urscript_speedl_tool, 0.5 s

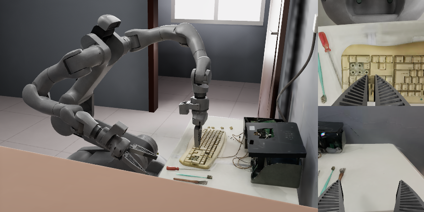R -39 697 1221, 85 43 -30, -34 0 -94, 119. L 187 743 1502, 0 100 -1, 35 1 94, 12. Base. Camera 831, 0 34 94, 100 0 0

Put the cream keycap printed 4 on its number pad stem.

speedl(in_tool([0.000, 0.000, 0.000, 0.00, 0.00, 0.00]), a=5) # right
rq_move(2) # right
speedl(in_tool([0.005, -0.025, 0.018, 0.00, 0.01, 0.00]), a=5) # left
rq_move(241) # left
set_base([0.000, 0.000, 0.000])
